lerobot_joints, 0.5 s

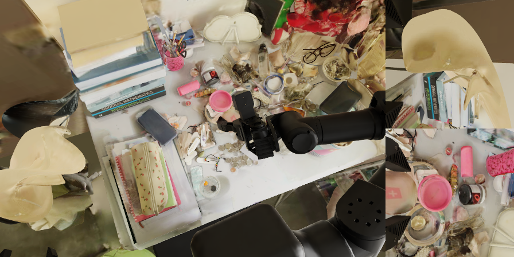R joints -60 -73 85 -141 -114 8 -70, 396 -211 70, 56 -1 -83, -3 -100 0, 73. L joints 28 6 77 -137 24 43 -79, 260 452 217, 89 -36 -28, -36 -93 4, 108. Camera 168 38 991, 25 -11 -96, -41 -91 0
{"right_j1.pos": -60.2, "right_j2.pos": -73.4, "right_j3.pos": 84.9, "right_j4.pos": -140.8, "right_j5.pos": -113.9, "right_j6.pos": 7.7, "right_j7.pos": -70.3, "right_grip.pos": 68, "left_j1.pos": 27.5, "left_j2.pos": 6.5, "left_j3.pos": 76.8, "left_j4.pos": -137.5, "left_j5.pos": 24.4, "left_j6.pos": 43.1, "left_j7.pos": -78.7, "left_grip.pos": 100}

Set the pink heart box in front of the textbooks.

{"right_j1.pos": -72.7, "right_j2.pos": -56.3, "right_j3.pos": 79.5, "right_j4.pos": -122.2, "right_j5.pos": -113.6, "right_j6.pos": 41.0, "right_j7.pos": -47.0, "right_grip.pos": 56, "left_j1.pos": 27.5, "left_j2.pos": 6.5, "left_j3.pos": 76.8, "left_j4.pos": -137.5, "left_j5.pos": 24.4, "left_j6.pos": 43.1, "left_j7.pos": -78.7, "left_grip.pos": 100}
